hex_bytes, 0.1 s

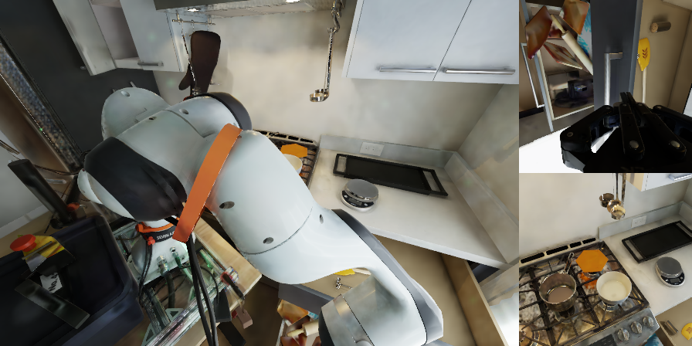R 260 644 156, 28 82 49, 32 -56 76, 4. Camera 648, -1 59 81, 100 2 0

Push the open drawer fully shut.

7FF7698657D6812814FC1
